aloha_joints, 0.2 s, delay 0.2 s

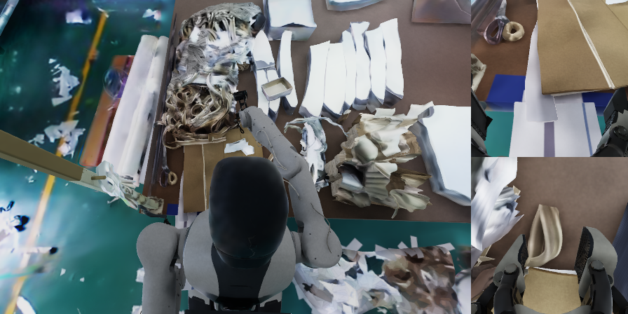R joints 3 -98 -40 -27 38 16 32, 675 -11 36, 57 14 -81, 26 -96 2, 54. L joints 171 -96 -96 -122 92 -9 49, 99 264 71, 99 0 -17, 0 -100 1, 121. Camera 22 9 1166, 33 2 -94, 3 -100 -1
[2.986, -1.679, -1.670, -2.122, 1.602, -0.165, 0.863, 1.00, 0.046, -1.716, -0.696, -0.473, 0.656, 0.283, 0.553, 0.45]

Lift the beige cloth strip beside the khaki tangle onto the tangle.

[2.986, -1.679, -1.670, -2.122, 1.602, -0.165, 0.863, 1.00, 0.031, -1.712, -0.717, -0.479, 0.629, 0.230, 0.526, 0.45]
